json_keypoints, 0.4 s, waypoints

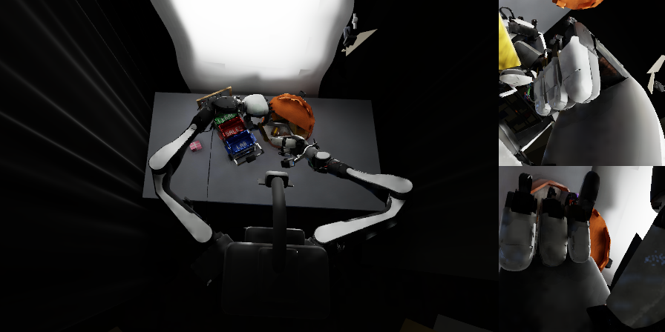R 422 -40 188, 39 90 20, -51 3 86, 53, tips 29 115 76, 32 37 83, 25 75 10, 40 75 -2, 55 74 -17. L 469 25 222, -62 -44 -65, 48 -87 13, 16, tips 35 -94 67, 35 -50 70, 16 -73 11, 30 -72 -4, 44 -72 -18. Camera -34 59 1192, 31 0 -95, 5 -100 2
{"right": {"points": [375.2, -148.1, 164.0, 440.4, -41.3, 156.2, 403.4, -38.9, 218.9], "thumb": [29.3, 114.6, 76.1], "index": [32.3, 36.7, 82.6], "middle": [24.8, 74.9, 9.9], "ring": [40.1, 74.7, -1.7], "little": [55.0, 74.2, -17.5]}, "left": {"points": [543.6, 77.2, 300.7, 477.8, 9.2, 224.7, 460.5, 40.7, 220.1], "thumb": [35.1, -93.7, 67.5], "index": [34.6, -50.3, 69.8], "middle": [16.3, -72.8, 11.0], "ring": [30.5, -72.4, -3.5], "little": [44.0, -71.9, -17.7]}}

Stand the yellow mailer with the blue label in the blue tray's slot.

{"right": {"points": [392.2, -181.2, 181.9, 439.2, -70.4, 143.0, 379.0, -55.9, 192.9], "thumb": [29.3, 114.2, 76.1], "index": [32.4, 37.4, 82.5]}, "left": {"points": [507.1, 163.3, 272.3, 472.5, 65.4, 211.3, 455.4, 75.3, 208.5], "thumb": [35.1, -94.2, 67.5], "index": [34.6, -50.2, 69.8]}}
